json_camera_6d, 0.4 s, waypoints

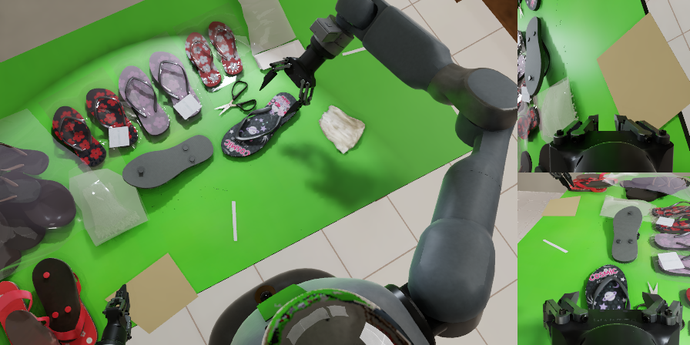R 33 -168 1176, -61 62 49, -61 -77 21, 88. L -303 271 1102, -9 -45 89, 9 88 46, 23. Camera 1200, 0 -27 -96
{"right": {"position": [0.033, -0.168, 1.176], "rotation": [-0.509, 0.167, -0.845, -0.606, -0.766, 0.214], "gripper": 0.088}, "left": {"position": [-0.303, 0.271, 1.102], "rotation": [0.992, -0.121, 0.036, 0.092, 0.883, 0.460], "gripper": 0.023}}

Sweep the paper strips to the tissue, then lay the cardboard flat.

{"right": {"position": [0.033, -0.168, 1.177], "rotation": [-0.508, 0.168, -0.845, -0.607, -0.766, 0.213], "gripper": 0.089}, "left": {"position": [-0.278, 0.358, 1.081], "rotation": [1.000, 0.002, -0.006, 0.004, 0.534, 0.845], "gripper": 0.036}}
